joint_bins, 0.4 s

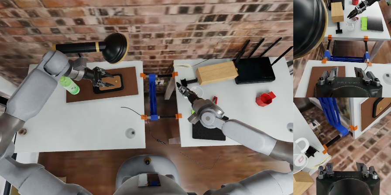R joints 21 21 -85 119 -45 -17 -26, 544 -208 189, 78 29 -56, 17 76 63, 64. L joints 143 34 -99 -79 -53 15 66, 547 168 282, 6 -64 -76, -100 -6 -3, 45. Camera 168 5 1148, 31 -1 -95, -4 -100 0

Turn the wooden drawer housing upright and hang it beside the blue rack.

114 102 127 113 142 128 185 161 128 128 128 128 128 128 128 115
